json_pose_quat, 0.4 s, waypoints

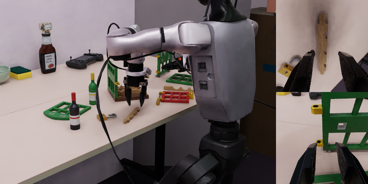R 396 -237 54, 93 24 -27, 25 -97 -1, 29. L 203 145 42, 0 1 -100, -91 -41 0, 35. Camera -585 954 466, 66 -68 -32, -72 -69 0
{"right": {"position": [0.396, -0.237, 0.054], "rotation": [0.080, -0.790, -0.096, -0.600], "gripper": 0.029}, "left": {"position": [0.203, 0.145, 0.042], "rotation": [0.003, -0.839, 0.544, 0.003], "gripper": 0.035}}

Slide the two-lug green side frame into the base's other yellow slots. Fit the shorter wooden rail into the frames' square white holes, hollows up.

{"right": {"position": [0.420, -0.230, 0.044], "rotation": [0.076, -0.788, -0.099, -0.603]}, "left": {"position": [0.207, 0.144, 0.016], "rotation": [0.000, -0.839, 0.544, 0.001], "gripper": 0.036}}
